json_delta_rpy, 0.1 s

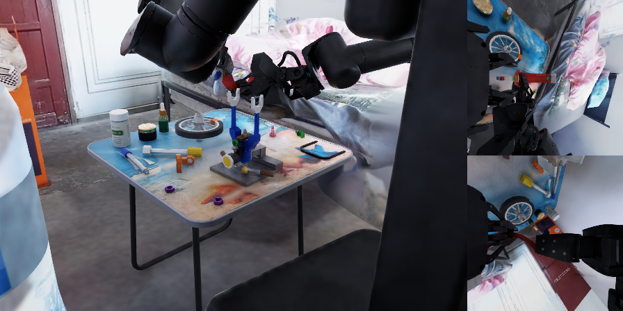R 490 -85 165, 93 29 -22, 35 -54 77, 7. L 485 -35 230, 10 -75 -65, -95 -26 15, 56. Camera -349 657 461, 69 -61 -40, -66 -75 0

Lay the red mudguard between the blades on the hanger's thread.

{"right": {"grip": 0.00}, "left": {"position": {"x": 0.4, "y": -1.3, "z": -2.0}, "rotation": {"roll": 0.2, "pitch": -0.1, "yaw": -0.3}}}
